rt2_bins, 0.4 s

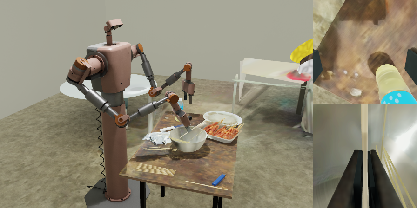R 578 -55 110, 38 30 -87, 62 -78 0, 4. L 450 426 139, 0 4 -100, 66 -75 -3, 78. Camera 947 -1676 890, -32 88 -34, 94 34 0

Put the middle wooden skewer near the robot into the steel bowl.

0 125 127 100 130 125 128 251 128 128 128 128 128 128 0
